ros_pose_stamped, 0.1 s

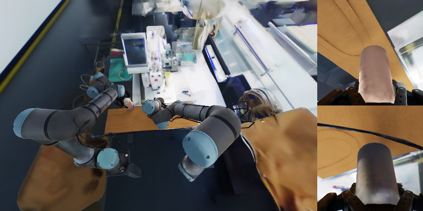R 409 -38 151, 58 -26 -77, 41 91 0, 78. L 416 211 159, -28 -55 -78, 84 -53 7, 62. Camera -171 -9 1056, 52 -1 -85, -7 -100 -3
right_pose: {position: {x: 0.4089, y: -0.0378, z: 0.1510}, orientation: {x: 0.196, y: 0.920, z: -0.071, w: 0.332}}
right_gripper: {position: 0.0776}
left_pose: {position: {x: 0.4159, y: 0.2114, z: 0.1585}, orientation: {x: 0.832, y: 0.446, z: -0.270, w: 0.189}}
left_gripper: {position: 0.0620}

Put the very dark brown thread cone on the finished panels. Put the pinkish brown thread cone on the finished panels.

right_pose: {position: {x: 0.4086, y: -0.0365, z: 0.1482}, orientation: {x: 0.197, y: 0.919, z: -0.070, w: 0.334}}
right_gripper: {position: 0.0376}
left_pose: {position: {x: 0.4000, y: 0.2010, z: 0.1370}, orientation: {x: 0.813, y: 0.470, z: -0.298, w: 0.170}}
left_gripper: {position: 0.0217}
